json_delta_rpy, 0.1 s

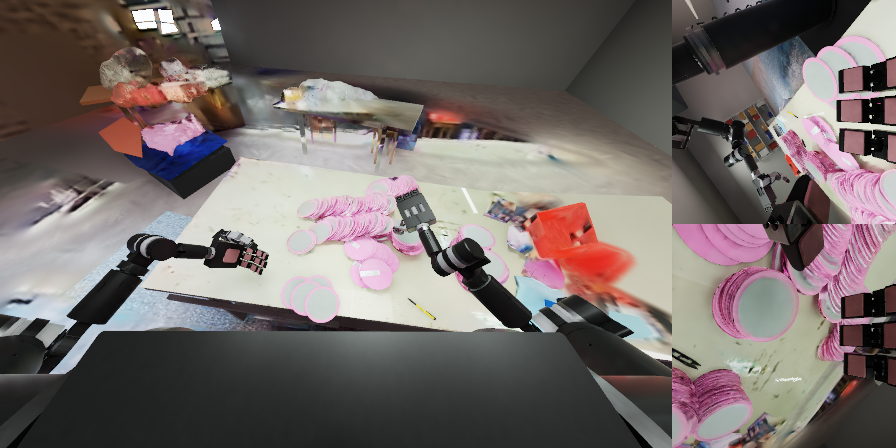R 690 -322 281, 53 56 -64, 77 -63 10, 70, tips -29 90 163, -16 162 187, -20 187 164, -17 206 136. L 531 325 242, 68 -73 4, 31 33 89, 61, tips -26 -97 158, -21 -160 172, -29 -183 149, -28 -199 119. Base. Camera 108 -2 932, 65 0 -76, 0 -100 0

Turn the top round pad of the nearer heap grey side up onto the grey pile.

{"left": {"position": {"x": -24.6, "y": -11.3, "z": 3.8}, "rotation": {"roll": -1.5, "pitch": 0.8, "yaw": -1.6}, "grip": 0.49}}
